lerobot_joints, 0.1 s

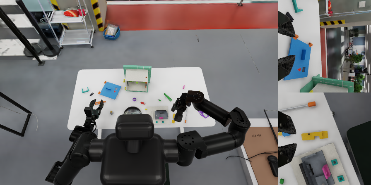R joints -69 -76 88 -114 32 -27 63, 363 -303 79, 10 2 -99, 32 95 5, 22. L joints 30 35 1 -115 31 2 8, 452 314 94, 96 -9 -26, -9 -100 1, 42. Camera -122 -30 1256, 49 1 -87, 1 -100 -1
{"right_j1.pos": -69.3, "right_j2.pos": -75.7, "right_j3.pos": 88.4, "right_j4.pos": -113.6, "right_j5.pos": 31.9, "right_j6.pos": -26.7, "right_j7.pos": 62.6, "right_grip.pos": 23, "left_j1.pos": 29.7, "left_j2.pos": 35.1, "left_j3.pos": 1.0, "left_j4.pos": -114.9, "left_j5.pos": 31.3, "left_j6.pos": 1.9, "left_j7.pos": 8.2, "left_grip.pos": 44}

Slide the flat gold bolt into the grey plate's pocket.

{"right_j1.pos": -69.6, "right_j2.pos": -75.4, "right_j3.pos": 88.7, "right_j4.pos": -113.3, "right_j5.pos": 33.4, "right_j6.pos": -28.9, "right_j7.pos": 63.6, "right_grip.pos": 23, "left_j1.pos": 29.7, "left_j2.pos": 35.1, "left_j3.pos": 1.0, "left_j4.pos": -114.9, "left_j5.pos": 31.3, "left_j6.pos": 1.9, "left_j7.pos": 8.2, "left_grip.pos": 43}
